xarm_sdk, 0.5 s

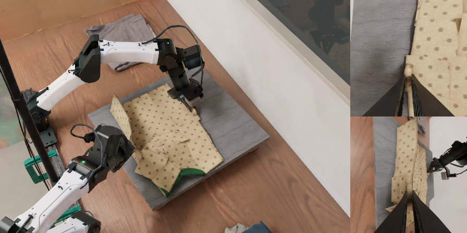R 222 -80 186, 60 51 -61, 70 3 72, 11. L 501 14 105, 14 -48 -86, -99 -8 -12, 12. Camera 26 -756 1221, 29 54 -79, 88 -47 0
right.set_servo_cartesian([221.6, -80.0, 185.5, 130.4, -19.6, 114.3])
right.set_gripper_position(96)
left.set_servo_cartesian([501.0, 14.5, 105.4, -172.0, -29.2, -89.3])
left.set_gripper_position(109)

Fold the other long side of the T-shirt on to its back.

right.set_servo_cartesian([220.7, -81.1, 184.9, 129.8, -19.6, 114.1])
right.set_gripper_position(0)
left.set_servo_cartesian([500.9, 14.5, 105.5, -172.1, -29.2, -89.3])
left.set_gripper_position(0)
